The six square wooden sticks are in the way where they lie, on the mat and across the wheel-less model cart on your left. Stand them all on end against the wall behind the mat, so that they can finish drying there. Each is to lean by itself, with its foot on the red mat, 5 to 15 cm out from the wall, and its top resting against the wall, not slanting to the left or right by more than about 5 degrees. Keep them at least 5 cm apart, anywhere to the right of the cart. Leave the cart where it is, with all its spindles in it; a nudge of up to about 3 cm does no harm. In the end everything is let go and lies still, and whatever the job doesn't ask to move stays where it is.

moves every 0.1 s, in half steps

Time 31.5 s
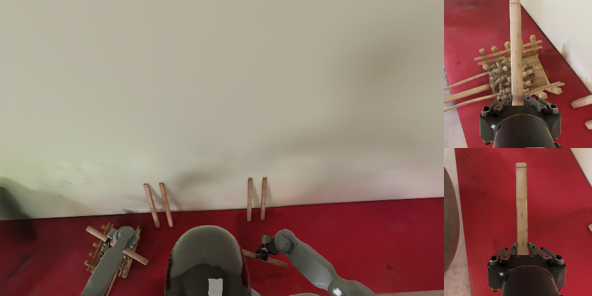C548 R523847359460591510522499598022e602749281 L344825362458589517540501592022e358743261

R475474564506524520490 L565500547510518516490e511514526
R477476564506524520490 L563500547510518516490
R477478564508524520490 L567504545510518514490
R477478564508524518490 L565502545510518516490
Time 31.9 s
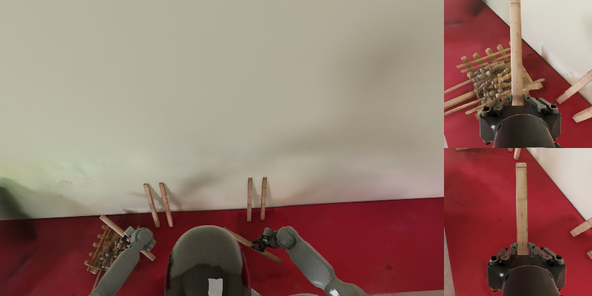C548 R519842371450584521538499593022e598754279 L355825371449581529551501586022e362748266

R475476562508522518490 L565504545510518516490
R475476562510524518490 L565504543512518514490
R477478562510524518490e462536485 L561504543512516514490
R473476559510524520490 L563502543512516514490
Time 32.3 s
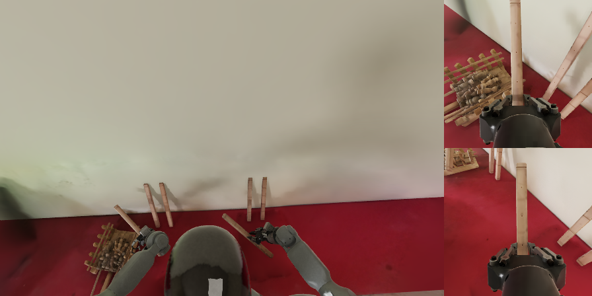C548 R515838382445577533550499586022e593759277 L366825379445573541560501580022e367753269

R475472564512524520490 L563502545514518514490
R475474560512524518490 L561502543514518514490
R477474560514526518490 L561504543514518512490
R473474557514526518490 L561504545514520512490e536530507
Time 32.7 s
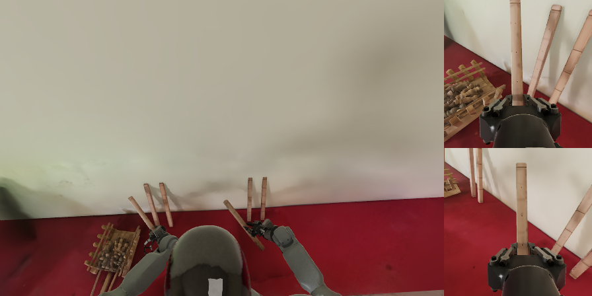C548 R510831396444565552567498575022e584766274 L379824391444560557572500570022e373758273

R475476556514526518490 L557504543514520514490e538530505
R475476558516528518490 L557508539514518512490
R477482556516528516490 L557508541516520512490
R475484554518528516490 L557506545516522512490
